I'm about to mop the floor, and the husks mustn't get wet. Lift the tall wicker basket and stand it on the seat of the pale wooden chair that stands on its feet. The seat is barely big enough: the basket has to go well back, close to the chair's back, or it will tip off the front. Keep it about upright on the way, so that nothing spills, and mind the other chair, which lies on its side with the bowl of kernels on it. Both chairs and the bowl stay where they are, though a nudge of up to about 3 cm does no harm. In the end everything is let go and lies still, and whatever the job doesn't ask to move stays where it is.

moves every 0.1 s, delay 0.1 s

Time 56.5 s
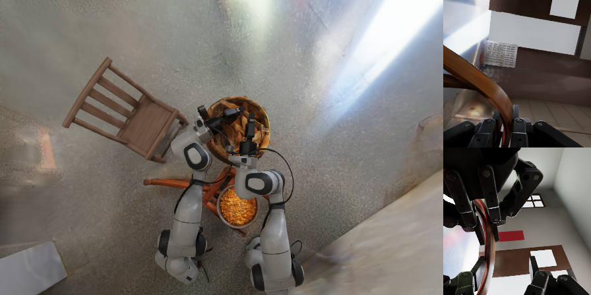C583 R523749316509487599503401487059e548766147 L517757324586496551489401511016e446780175

R496511503 L497490501
R496511503 L497491501
R496511503 L498491501
R497511503 L498491501
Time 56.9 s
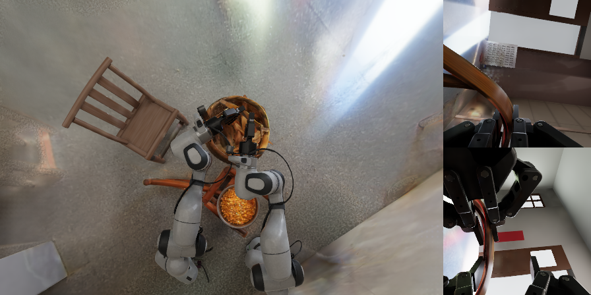C583 R523749316509487599503401487060e548766147 L517756324586496551489401510016e446780175

R498511503 L499492501
R500511503 L499492500
R501510503 L499492499
R502509503 L500492499
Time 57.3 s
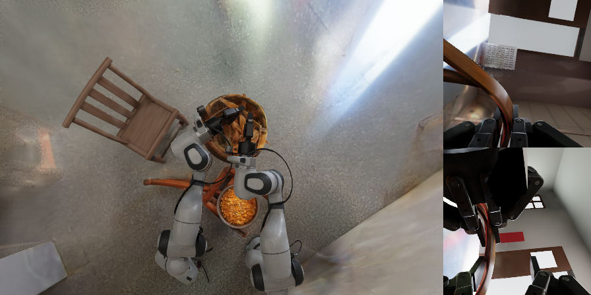C583 R521749316508487599503401487060e548766147 L516756324585496552489401510015e446780174

R503509502 L500492499
R503508502 L500492498
R502507501 L501492498
R502505501 L501493498
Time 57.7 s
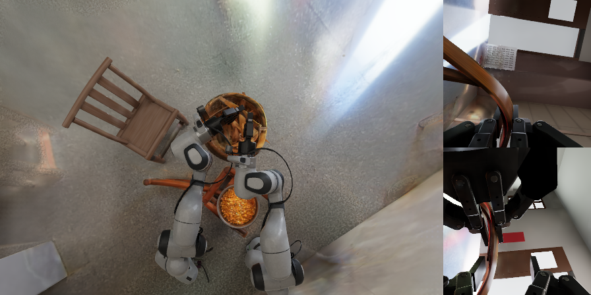C583 R522751317508488599503401488060e548766147 L516756324585496553489401510015e446780174

R502504500 L501494499
R501502499 L501496499
L501497500
hold
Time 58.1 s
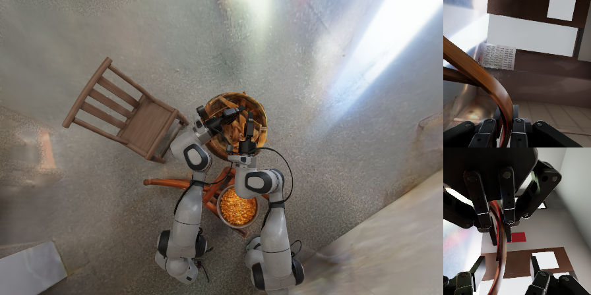C583 R522752317508489599503401488060e549766148 L516754324585495552489401509015e446780174

hold
hold
hold
hold
hold
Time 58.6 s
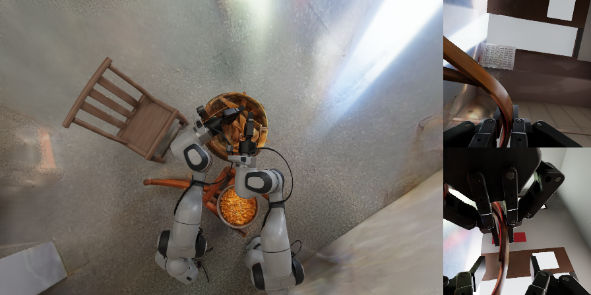C583 R522752317508489599503401489060e549766148 L516754324585495552489401509015e446780174

hold
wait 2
R499499484
R498500470
R497500456
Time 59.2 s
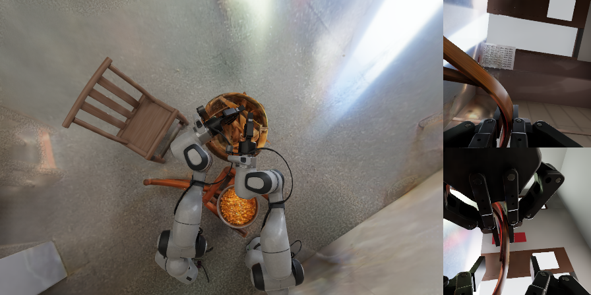C583 R522752316508489599503401489060e548765146 L516754324585495552488401509015e446780174

R497499447
R498500444
R499501443 L495498502500499498490
R499502443 L490495502500498497490
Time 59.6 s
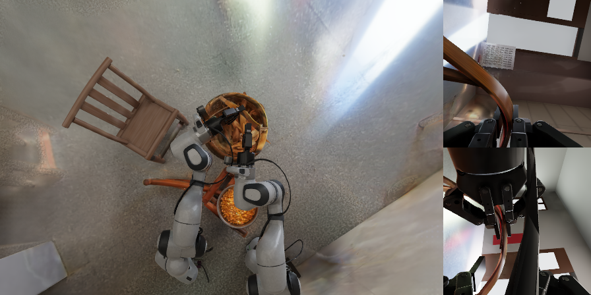C583 R520751303507489599503401489060e543764134 L516754324585495552489401509015e446780174

R500503449 L488493502499497496490
R499503452 L478487502499495494490
R499503454 L469481502499492491490
R499503463 L460474500499489491490
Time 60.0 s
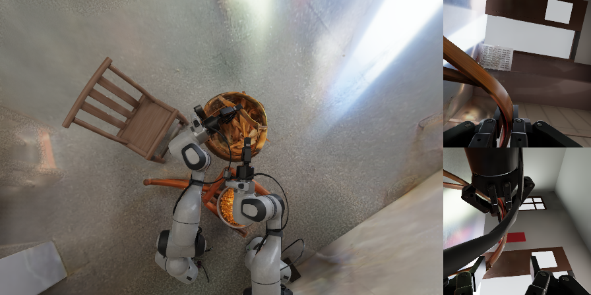C583 R519751289507489599503401489060e538764120 L513753325584493554485402510015e445780174

R500503471 L455470497500488492490
R500503479 L454471493500488493490
R499503488 L453473490499487495490
R499502495 L453475488498487496490
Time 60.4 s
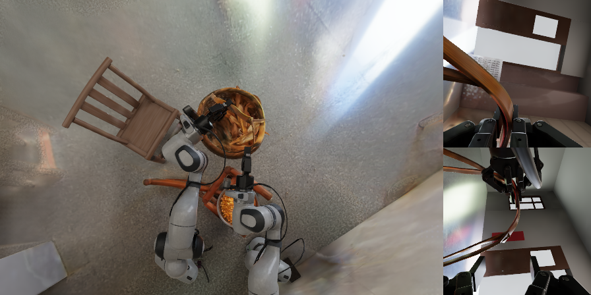C583 R519752280508488599502401488060e536766111 L501744328577487562478403506015e443778172

R498501499 L455478486498487497490
R498501501 L456478485498488498490
R498500502 L457479485497488499490
R498500502 L458479485497488500490
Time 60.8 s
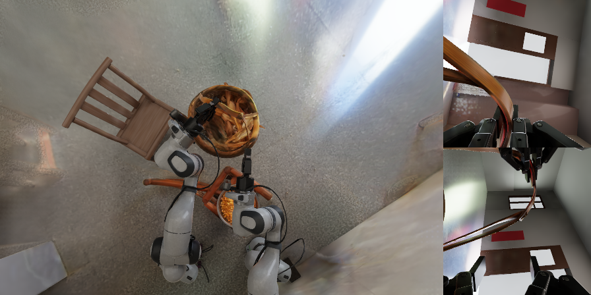C583 R519752279508488599502401488060e535766109 L488734327568483571474403502015e440774168

R498500502 L458478486497487500490
R498500502 L459477486497487500490
R498500502 L460476487497487500490
R499500502 L461475487497487500490
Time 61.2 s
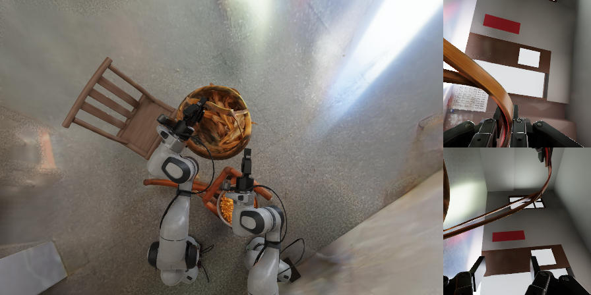C583 R519752279508488599504401488060e535766109 L476725325559483579474404499015e438772164

R499500502 L462473488498487500490
R499500502 L463471489498487500490
R499500502 L464469490499487500490
R499500502 L464467491499487500490
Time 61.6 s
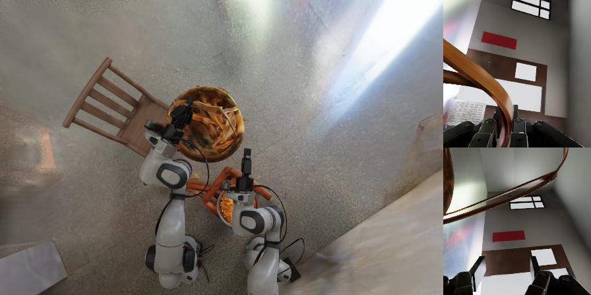C583 R519752279508489599504401488060e535766109 L464717323549485586474403498015e436771162

R499500502 L465467492499487500490
L464466493499486500490
L463466493500485500490
L464467494500485500490
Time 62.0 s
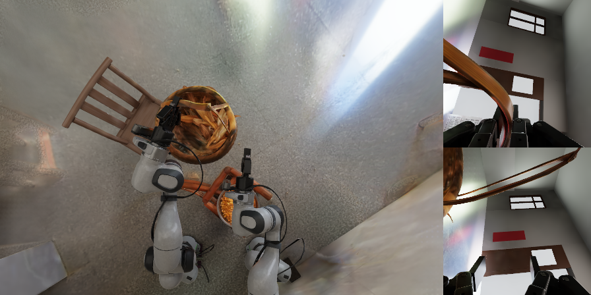C583 R519753279508489599503401489060e535766110 L453707320539486591474403496015e435770161

R500498501 L462469496501485500490
R500498501 L461471498501484500490
L460473500501483500490
L458477501502482501490
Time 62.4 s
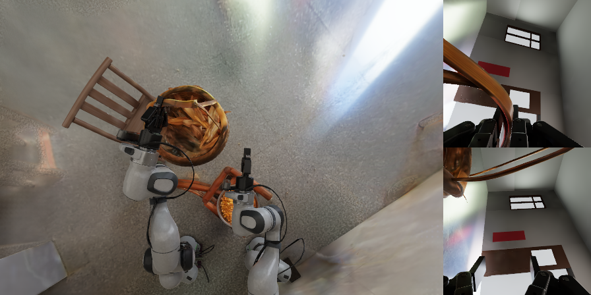C583 R519752279508489599503401489060e535766110 L441698318528487595474404494015e434770162

L457479501502482501490
L456481501502482501490
L454484501502482501490
L452487502503482501490
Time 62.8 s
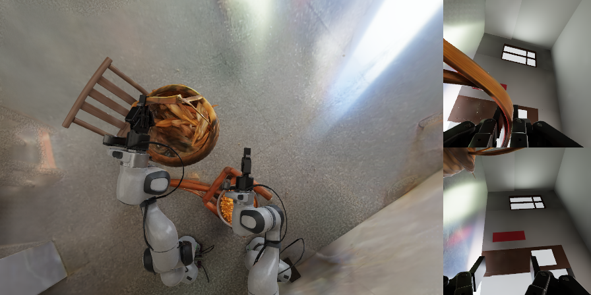C583 R519752280508489599503401488060e535766110 L428693317515487598475403491015e433772164

L451489502503482501490
L448494502503482502490
L446496502503482502490
L449498502503483502490
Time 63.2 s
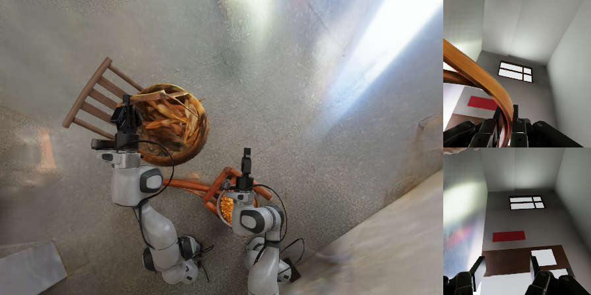C583 R519752280508489599503401488060e535766110 L415691317502488599476404489015e432773167

L452499502503484502490
L457500501503485502490
L463500500503486502490
L472499499504489502490
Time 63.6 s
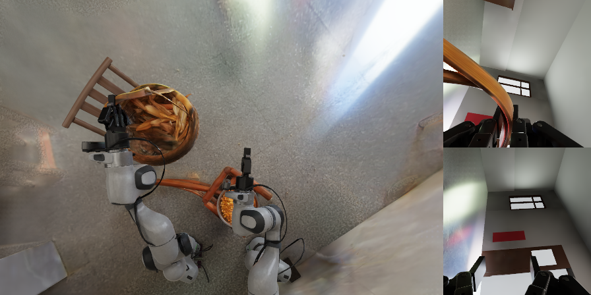C583 R519752280508489599503401488060e535766110 L402692318491488599478403487015e431774169

L476498499504490502490
L477498498504491502490
L477499498503491502490
L477499497503492502490
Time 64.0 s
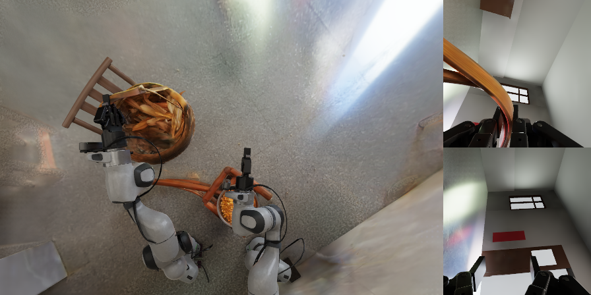C583 R519752280508489599503401488060e535766110 L398693318486488598479403485015e431775170

L478498497503492502490
L478498496503492502490
L478498496503492502490
L479498496503492502490
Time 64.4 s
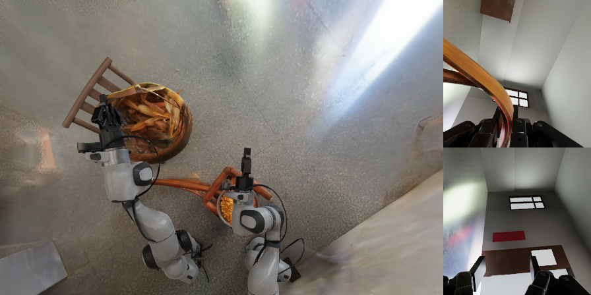C583 R519752280508489599503401488060e535766110 L395694319484488598479403485015e431775171

L482497496503493503490
L485497496503493503490
L486496496503494503490
L487495495503494502490
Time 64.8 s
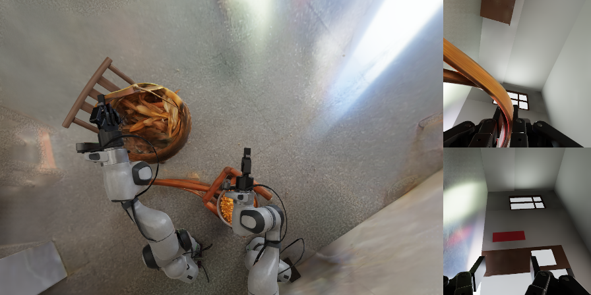C583 R519752280508489599503401488060e535766110 L393695319482488598479403485015e431775171

L488495495503494502490
L489496496503495502490
L493498497502497502490
L496501499
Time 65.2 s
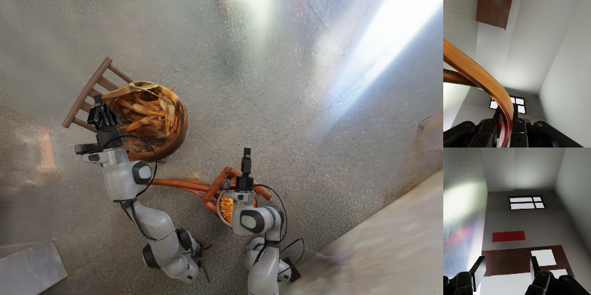C583 R519752280508489599503401488060e535766110 L390693318478486597481404481015e431775172

L499502499
L501502500
L502501499
L502500499
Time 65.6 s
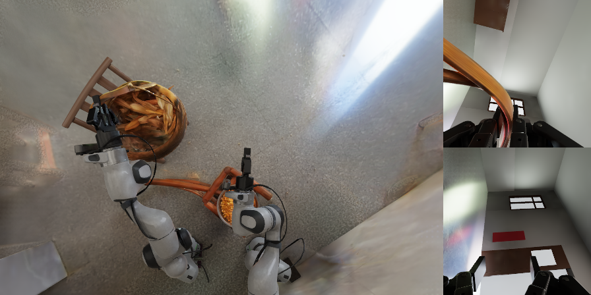C583 R519752280508489599503401488060e535766110 L389693318477485596482404481015e431776172

L502500499
hold
hold
hold
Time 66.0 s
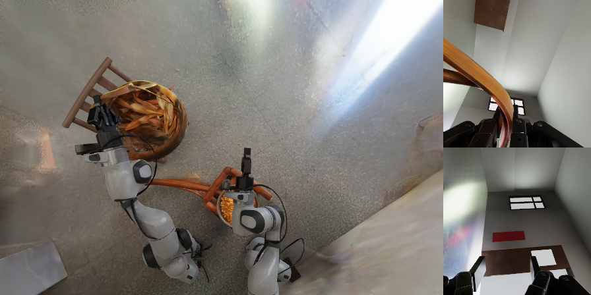C583 R519752280508489599503401488060e535766110 L390693318477485596482404481015e431776172

hold
hold
hold
hold
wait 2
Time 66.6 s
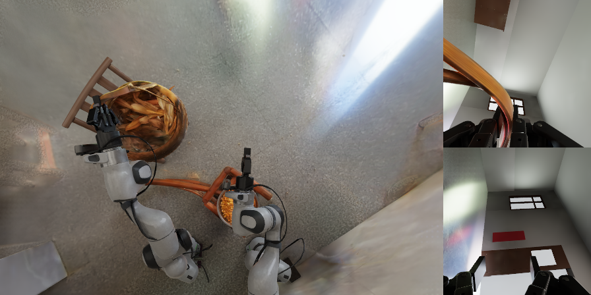C583 R519752280508489599503401488060e535766110 L390693318477485596482404481015e431775171

hold
hold
hold
hold
hold
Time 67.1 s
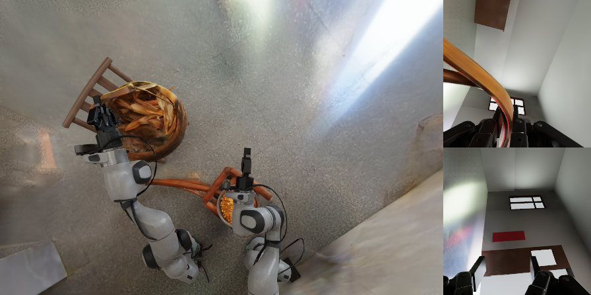C583 R519752280508489599503401488060e535766110 L390693318477485596482403481015e431775171

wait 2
L494502502
L487504505
L479507508500500499490
L473508509
L477505508500499499490
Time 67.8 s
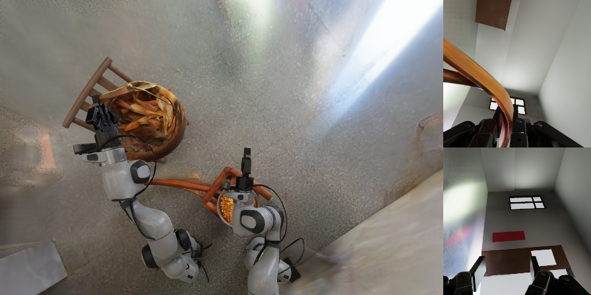C583 R519752280508489599503401488060e535766110 L387695319478486597481404482015e430775172

L482504508
L488504508
L492505510
L495504509
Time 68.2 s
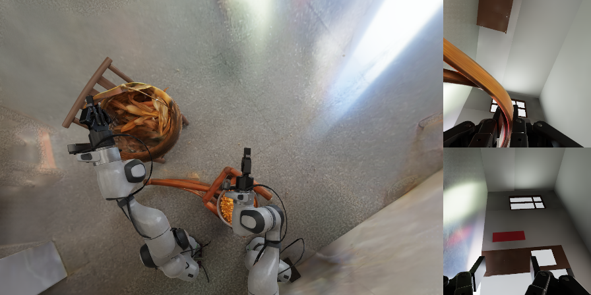C583 R519752280508489599503401488060e535766110 L381698319477487596481403482015e428776172

L496505509
L495506508
L494508507
L493507507
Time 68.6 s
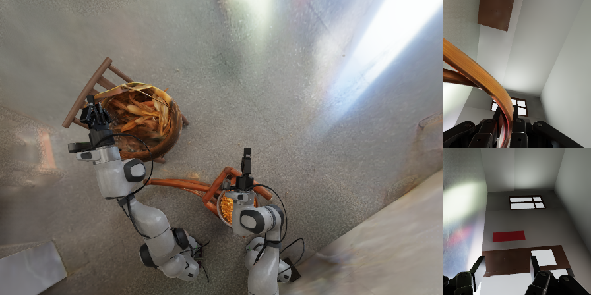C583 R519752280508489599503401488060e535766110 L381699320478487597481403483015e428776173

L493508506
L493507505
L494505504
L494503503
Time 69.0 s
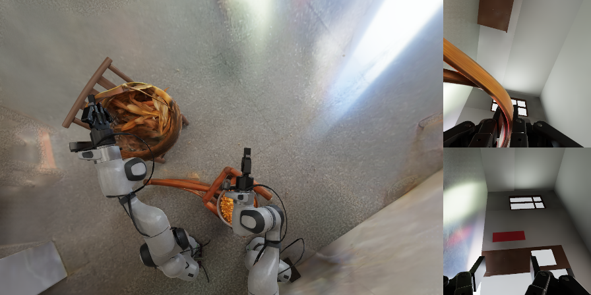C583 R519752280508489599503401488060e535766110 L381701321478487597481403483015e428776173

L495502502
L495501502
L495501502
L496501502
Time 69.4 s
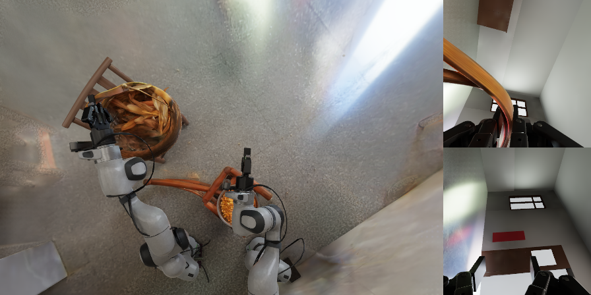C583 R519752280508489599503401488060e535766110 L380702321477487597481403482015e428776173

L497500502
L498500502
L499500502
L500500503
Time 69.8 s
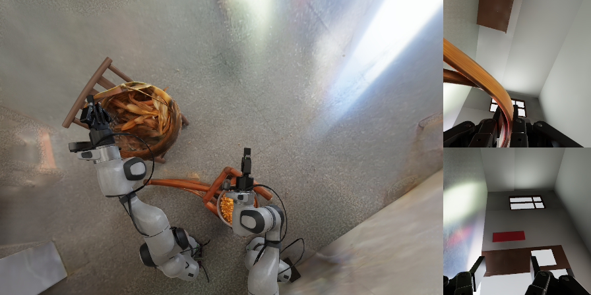C583 R519752280508489599503401488060e535766110 L379702321477486596481404482015e428776173

L501500503
L501500503
L501500502
hold
hold
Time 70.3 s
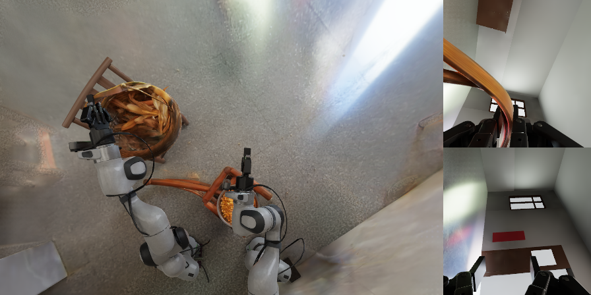C583 R519752280508489599503401488060e535766110 L379702322477486596481404481015e428776173

hold
hold
hold
L499500500500500499540
L500500500500500499540
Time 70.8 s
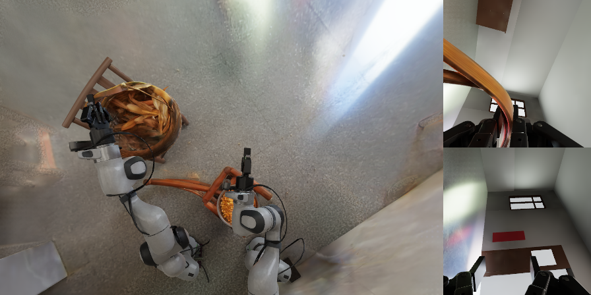C583 R519752280508489599503401488060e535766110 L379702322477486596481404481016e428777174

L500500500500500499540
L498505502499500499535
L497509503498500500526
L496513505497500500517
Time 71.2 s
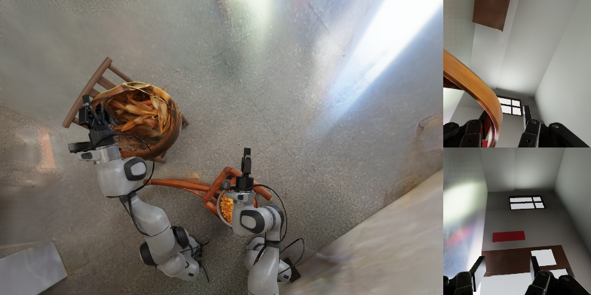C583 R519752280508489599503401488060e535766110 L380698320477483596480404478047e427777174

L497517508496500500508
L500518508496501500500
L501517508496501500500
L500514506496501500500
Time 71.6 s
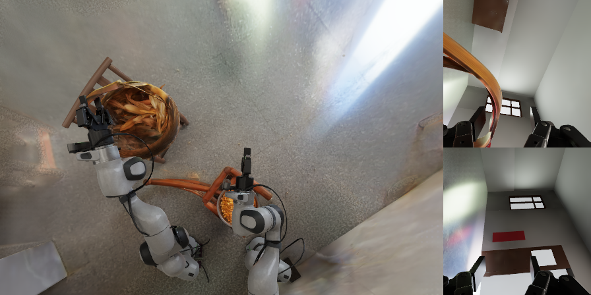C583 R519752280508489599503401488060e535766110 L379699321476483596480404478060e427777174

L501509503497501500500
L501504500
L502501499
L501500498
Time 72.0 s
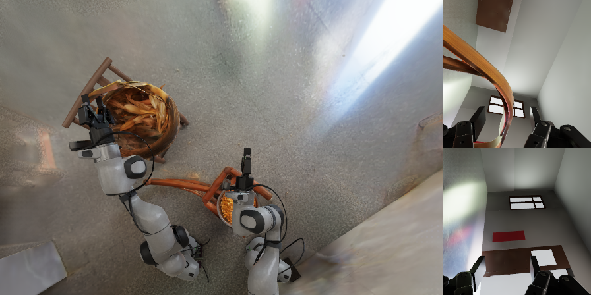C583 R519752280508489599503401488060e535766110 L379702322477485596480404481060e427777174

L504500487497503500500
L506501476495505499500
L509503464493507499500
L511505460492508499500
